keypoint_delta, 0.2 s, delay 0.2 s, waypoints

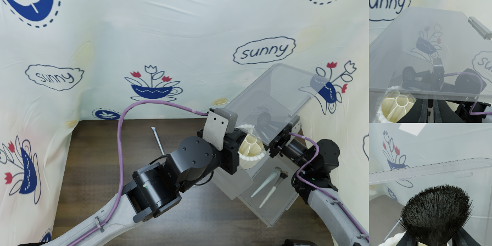R 252 654 320, -71 3 71, 71 12 70, 30. L 138 488 219, 77 20 60, 62 -45 -65, 5. Camera 938, 2 89 45, 100 -2 0

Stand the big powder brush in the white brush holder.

R504511496497501497503503503 L499499500503500496498503502
